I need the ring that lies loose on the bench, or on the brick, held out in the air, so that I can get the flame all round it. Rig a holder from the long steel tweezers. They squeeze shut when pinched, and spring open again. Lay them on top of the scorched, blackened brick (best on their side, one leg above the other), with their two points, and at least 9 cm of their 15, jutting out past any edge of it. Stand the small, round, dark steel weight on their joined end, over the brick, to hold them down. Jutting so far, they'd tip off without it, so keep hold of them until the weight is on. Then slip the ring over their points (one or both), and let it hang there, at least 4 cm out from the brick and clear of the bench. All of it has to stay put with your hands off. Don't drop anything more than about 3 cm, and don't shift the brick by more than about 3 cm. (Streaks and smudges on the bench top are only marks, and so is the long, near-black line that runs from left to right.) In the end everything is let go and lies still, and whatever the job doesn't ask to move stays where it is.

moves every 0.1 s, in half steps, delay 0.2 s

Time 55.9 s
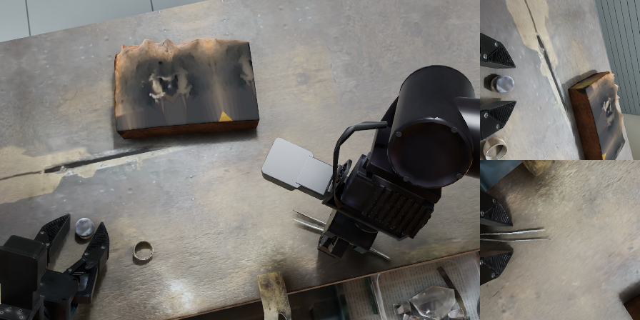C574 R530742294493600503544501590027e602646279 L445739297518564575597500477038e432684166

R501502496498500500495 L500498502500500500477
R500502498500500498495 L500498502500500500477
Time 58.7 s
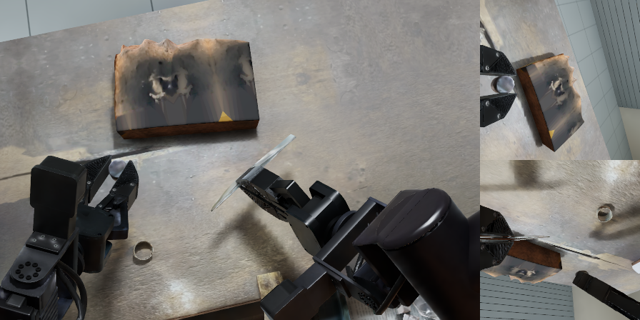C574 R497722309436558551462419544006e595623286 L460718313520565573596500474023e431698196

R458508533518450534495 L544490550502504498490
R459512537514452535495 L546494549
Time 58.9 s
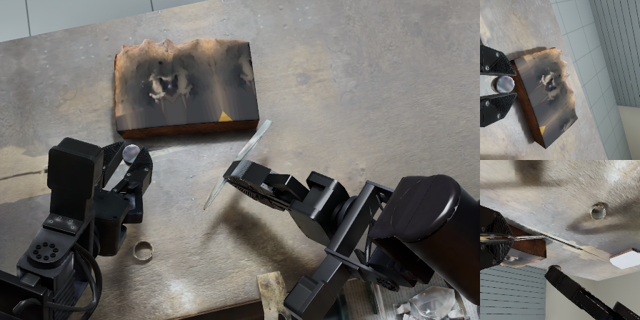C574 R492722311422546543464411528006e594623287 L464717318520565573596500473023e432699202

R455514535512452537495e438584519 L542498548
R454516532510456534495e420600514 L545504544
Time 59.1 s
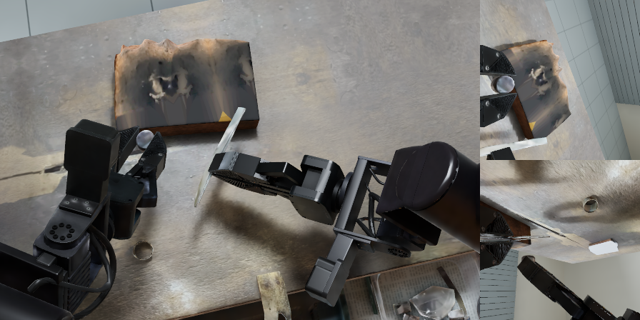C574 R487722313410532529472405516006e590626289 L469716322522564573596500472023e434700208

R456524531509462532495 L545508544500504500490e508498548
R464526520505480517495 L538508537e497496542
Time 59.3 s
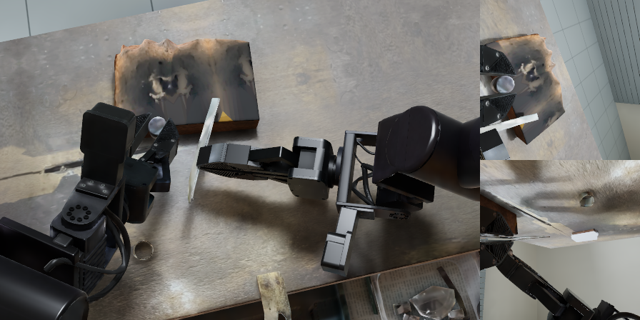C574 R483722316403518513483402508006e583635290 L473717327522564573596500472023e436700213

R475532514 L527506533
R489514504 L515504519
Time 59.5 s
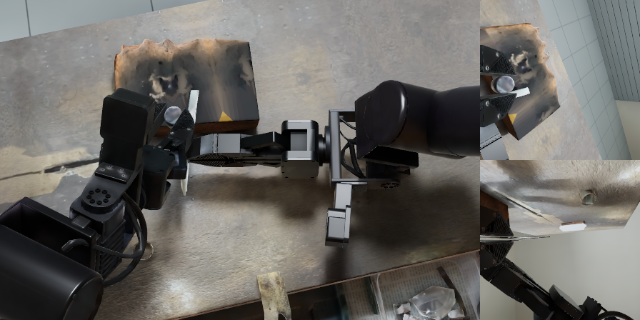C574 R479724318400509502491400504006e575644291 L477718331523564573596499470023e437700217

R495500503 L507500507
R497494504
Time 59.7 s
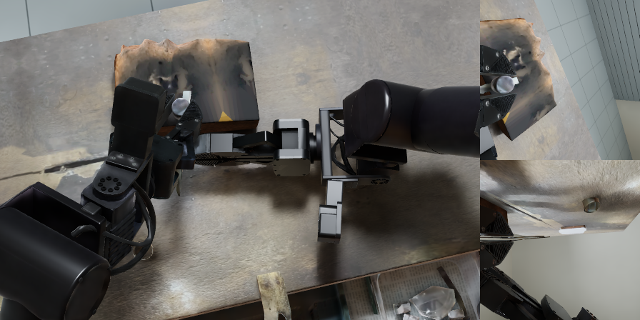C574 R477727319400509501491400504006e571648290 L479719333523564573595500470023e437700220

R497494504
R497494504
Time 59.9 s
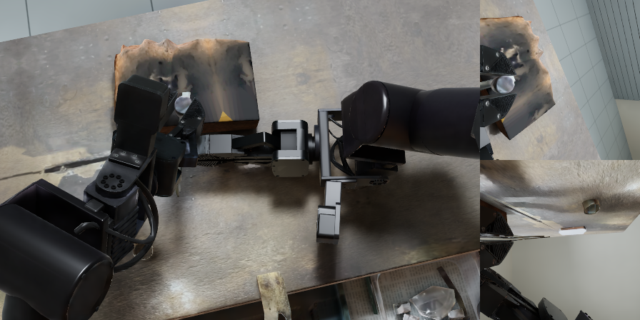C574 R477728319400509501491400504006e571649290 L480718334523564573595500470023e438700221

R498496502
hold
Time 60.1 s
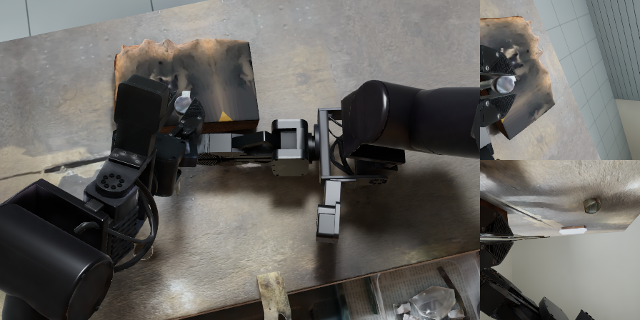C574 R477727319400508501492400504006e571649290 L480718334523564573595500470023e438700221

hold
hold
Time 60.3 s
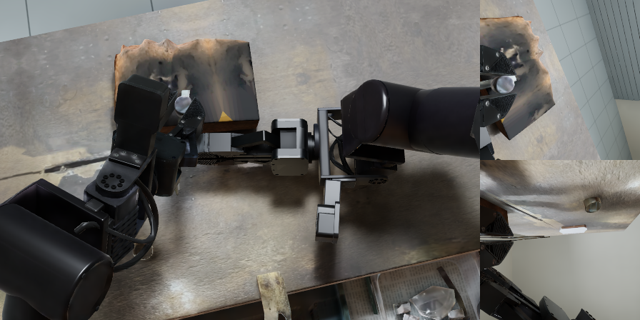C574 R476727319400508501492400504006e571649290 L480718334523564573595500470023e438700221

R500502500 L500506510
R500506500 L498512522
R500510498 L495520526
R501512496 L494522525e471492515
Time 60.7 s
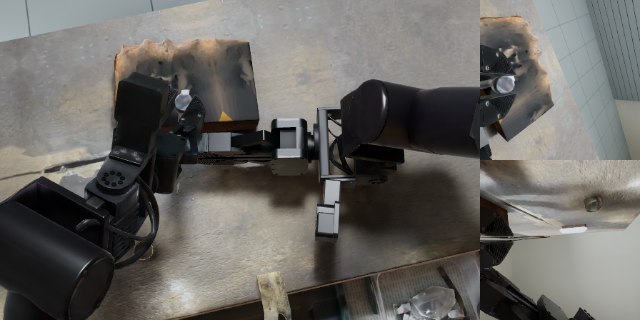C574 R476727319400508501492400504006e570649290 L480719335523564573595500470023e438700221

R501508496e511516494 L496522513e468492509
R500504498e514512492 L493518507
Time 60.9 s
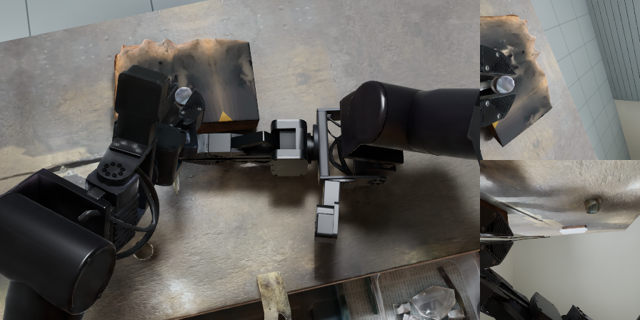C574 R476728319400508501492400504006e570650290 L480721338524564573595499470023e436699223

R503500507 L498514500
L500512498
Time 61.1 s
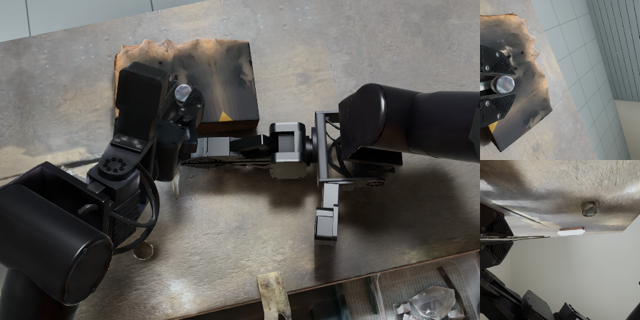C574 R476729318400508500492400504006e571651289 L479723340523564573595500470023e434699224

L498508498e482496499
L499506496e484496499
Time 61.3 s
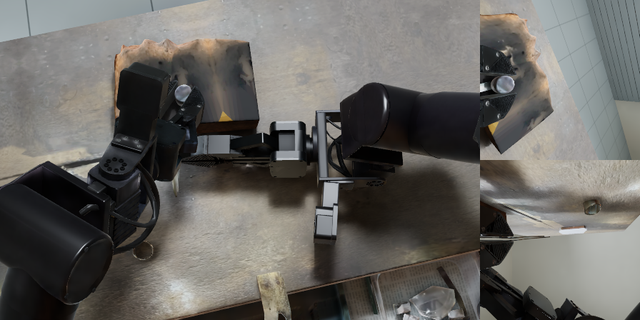C574 R476729319400507501493400504006e572651289 L479724340523564573595500470023e433699224

L496502499
hold
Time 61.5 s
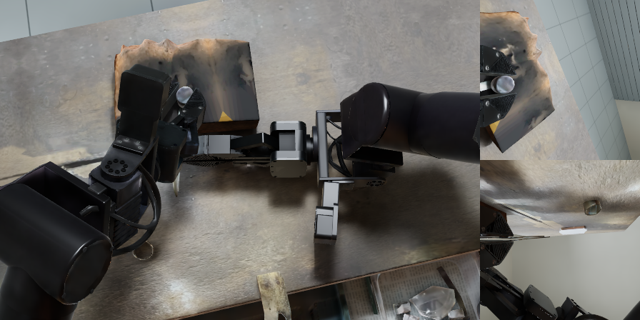C574 R476729319400507501493400504006e572651289 L480724339523564573595499470023e432698224

hold
hold
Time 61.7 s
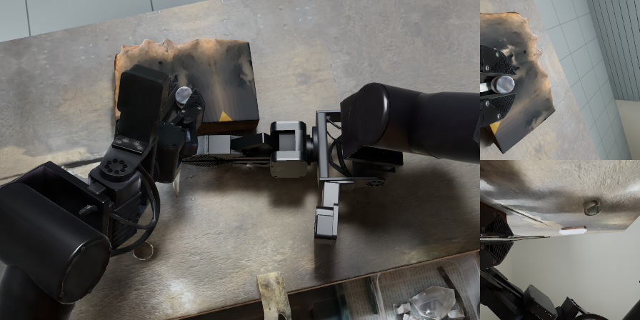C574 R476729319400508501493400504006e572651289 L479724340523564573595500470023e431698224

hold
hold
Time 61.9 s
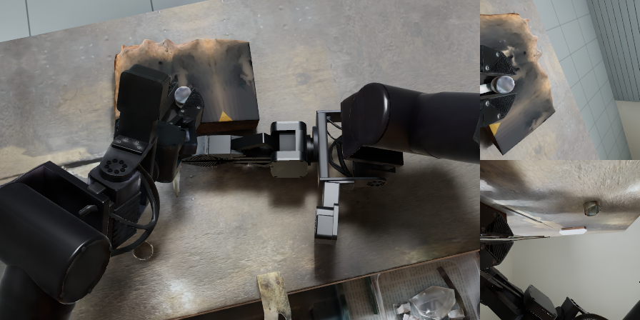C574 R476729319400508501492400504006e572651289 L479724339523564573595500470023e431698224

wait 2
L500502500
L500504500
L500504500
hold
R500500500500500500524
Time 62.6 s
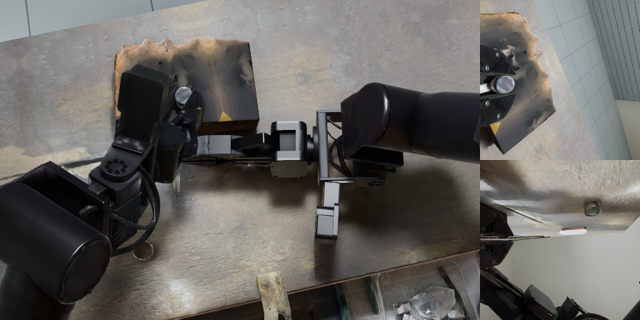C574 R476729319400508501492400504006e572652289 L479725339523564573595500470023e431698224

R500500500500500500524
R498500500500500500520
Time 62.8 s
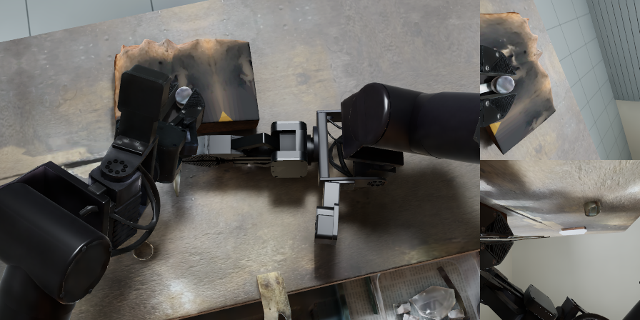C574 R476729319400508501492400504007e572652289 L479725340523564573595500470023e431698224

R500500500500500500508
hold
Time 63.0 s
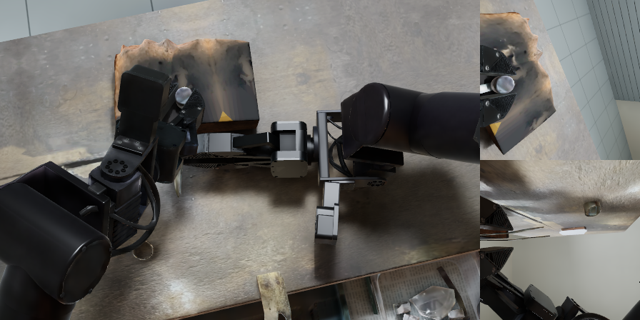C574 R476729319400508501492400504024e572652289 L479725340523564573595500470023e431698224

hold
hold
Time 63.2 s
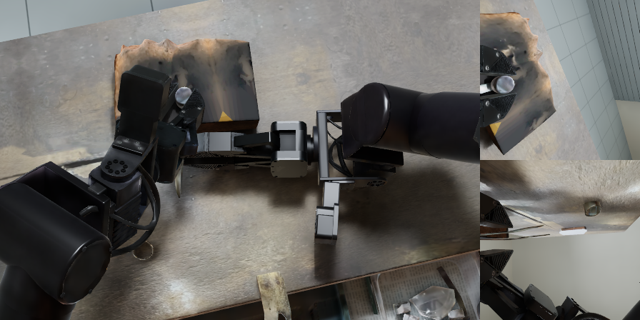C574 R476729319400508501492400504028e572652289 L479725340523564573595500470023e431698224

hold
L500500500500500500520
L500500500500500500520
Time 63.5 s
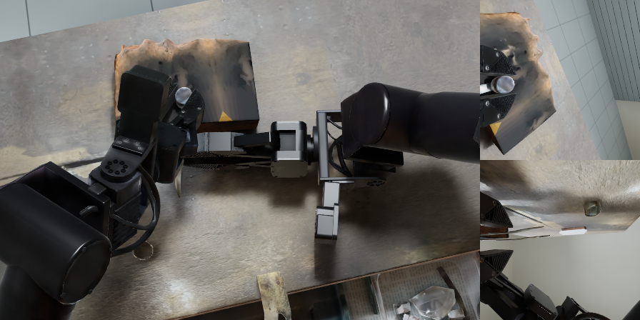C574 R476729319400508501492400504028e572652289 L479725339523564573595500470023e431698224

L500500500500500500518
L500500500500500500507
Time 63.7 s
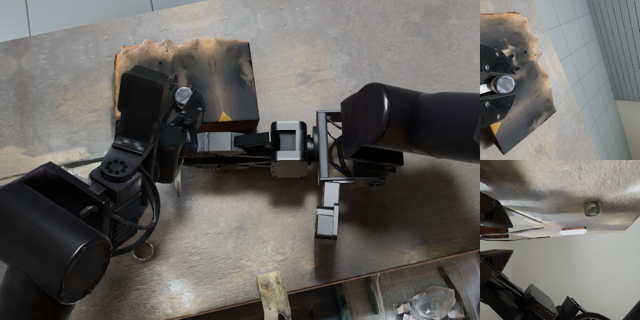C574 R476729319400508501492400504028e572652289 L479725339523564573595500470030e431698223

hold
hold
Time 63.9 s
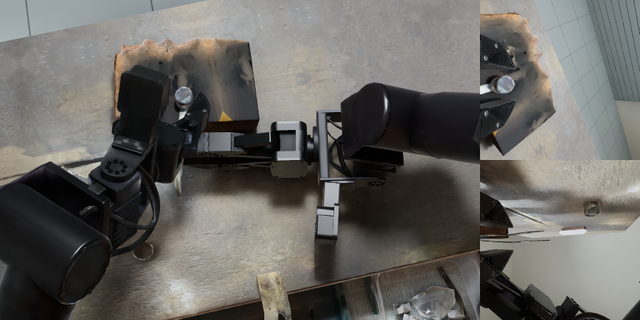C574 R476729319400508501492400504028e572652289 L479725340523564573595500470041e431698223

hold
hold
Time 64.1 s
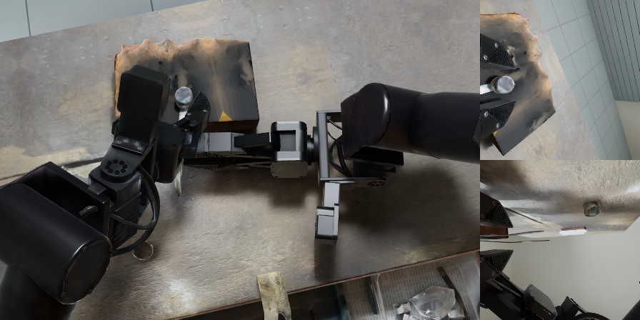C574 R476729319400508501492400504028e572652289 L479725340523564573595500470042e431698224

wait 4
R514498498 L500478500
R531498499 L500458500
R550494503 L493444484495506505500
R559490498 L486444465486510512500
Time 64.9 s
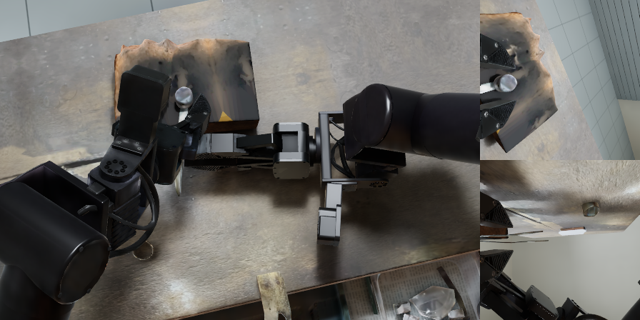C574 R478729319400508501492400504028e573651289 L479724338523565572595500469042e432698225

R569484498 L476460443476518520500e410444594
R573478499 L457484419464526530500e368412605
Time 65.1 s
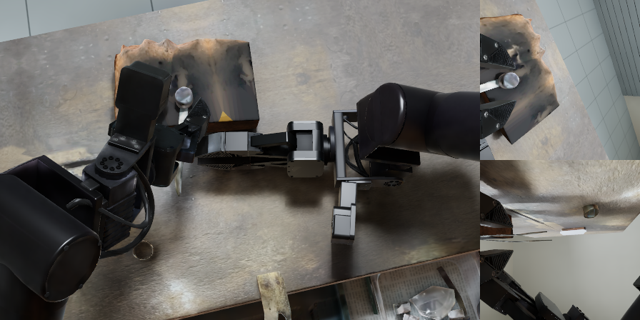C574 R483728319400508501492400504028e576650289 L480720335524569568594500466042e432697228

R563480501 L440498390453532538500e343380608
R551482501 L426504367443538545500e332346613
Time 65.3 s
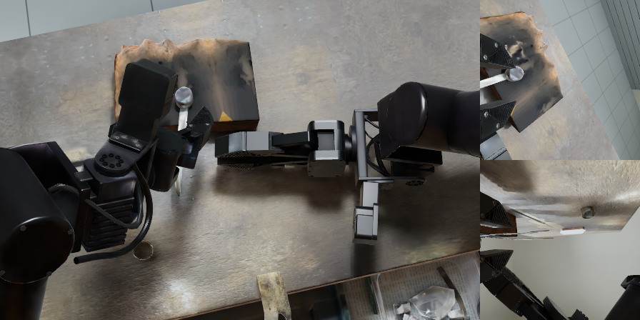C574 R490727319400508501492400504028e580647289 L481718330525573563592501462042e427695234

R525490498e523494494 L408516356434540551500e344326615
R509496497e513500494 L390532351429538559500e371320611
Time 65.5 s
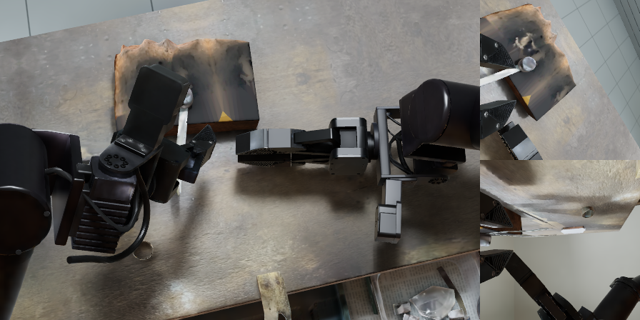C574 R497725319400508501492400504028e584645288 L482718323527579555588503453042e419689240

L379548359430536563505e411332602
R499500496 L382556376436532562505e456358590
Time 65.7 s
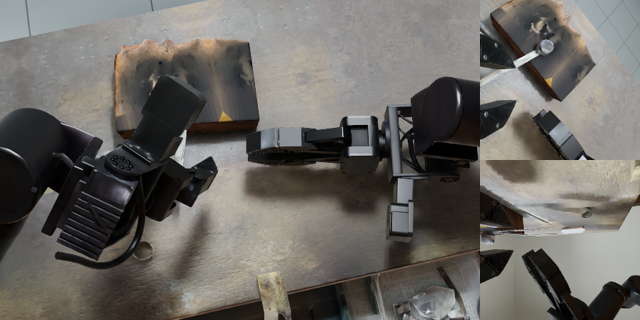C574 R499724319400508501492400504028e586644288 L482720312526588539581503441042e410679248

L409546419455524549500e489400571
L447532454472520532500
